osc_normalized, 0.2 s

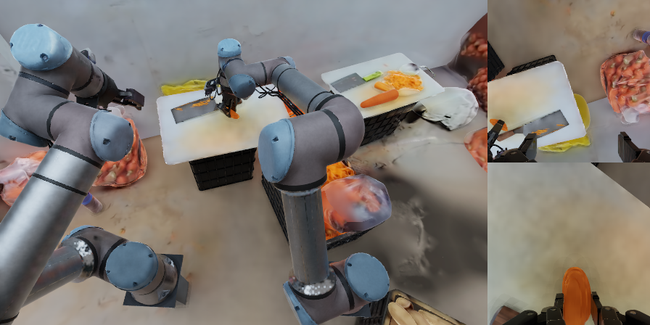R 643 94 493, 5 3 -100, -81 58 -3, 32. L 381 365 778, 47 1 -89, 1 100 2, 88. Camera -134 13 1310, 54 2 -84, 4 -100 1

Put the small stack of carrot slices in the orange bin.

[0.168, -0.312, 0.003, -0.009, 0.010, 0.229, 1.00, 0.000, 0.000, 0.000, 0.000, 0.000, 0.000, -1.00]
